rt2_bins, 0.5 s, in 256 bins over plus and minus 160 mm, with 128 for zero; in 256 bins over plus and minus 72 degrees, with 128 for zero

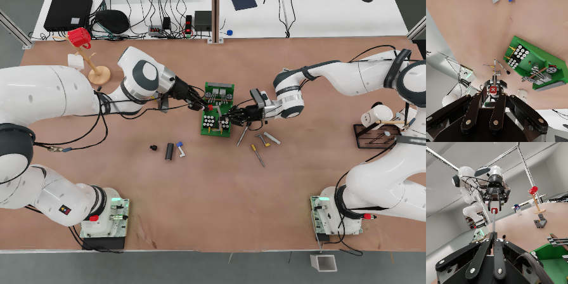R 350 -15 188, -17 98 3, 90 17 -39, 6. L 367 59 262, -15 -72 -68, 90 18 -39, 34. Camera -88 20 1054, 35 1 -94, 0 -100 -1

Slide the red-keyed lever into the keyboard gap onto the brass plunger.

0 128 127 128 127 128 128 254 127 121 122 129 128 128 156
